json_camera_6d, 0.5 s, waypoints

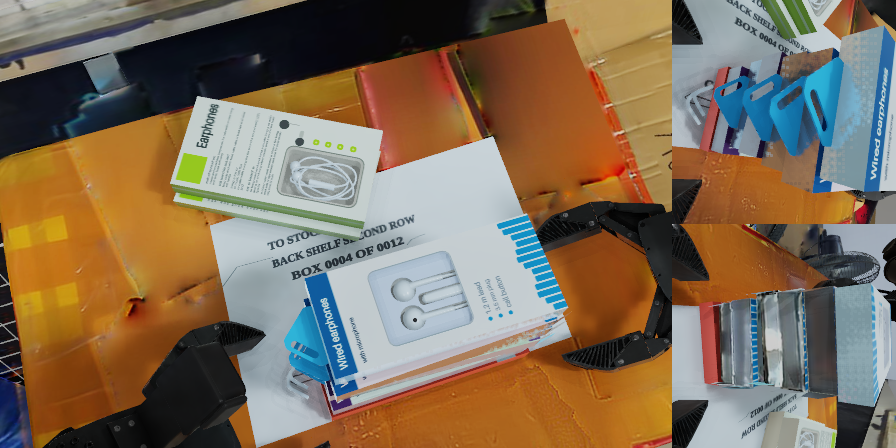R 181 73 704, -88 35 31, -23 -90 37, 100. L -30 147 678, 65 -12 75, 52 79 -33, 108. Camera 704, 0 -38 -93
{"right": {"position": [0.181, 0.073, 0.704], "rotation": [-0.414, -0.256, -0.873, -0.228, -0.900, 0.372], "gripper": 0.100}, "left": {"position": [-0.030, 0.147, 0.678], "rotation": [0.552, -0.608, -0.571, 0.523, 0.786, -0.331], "gripper": 0.108}}

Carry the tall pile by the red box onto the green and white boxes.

{"right": {"position": [0.138, 0.090, 0.711], "rotation": [-0.400, -0.225, -0.888, -0.307, -0.880, 0.361], "gripper": 0.100}, "left": {"position": [0.007, 0.129, 0.698], "rotation": [0.584, -0.603, -0.544, 0.518, 0.793, -0.321], "gripper": 0.108}}
